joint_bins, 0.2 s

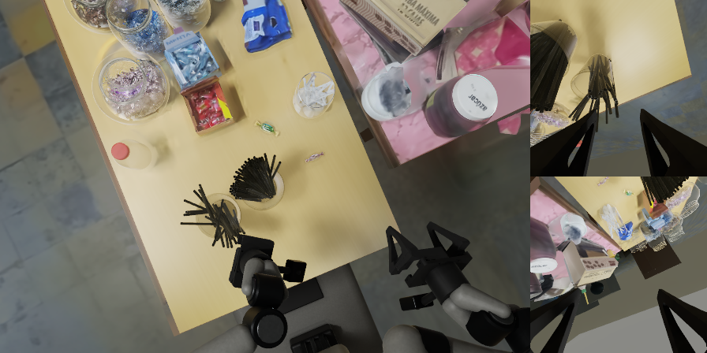R joints 47 67 126 -142 26 -41 -84, 277 -257 422, 78 3 -62, 30 86 41, 89. L joints -91 41 -88 -133 -15 51 -81, 335 51 243, 18 24 -95, -82 58 0, 50. Camera 435 -41 1282, 3 -2 -100, -38 -92 0

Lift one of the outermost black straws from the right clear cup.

128 128 128 128 128 128 128 253 119 93 126 164 121 93 126 108
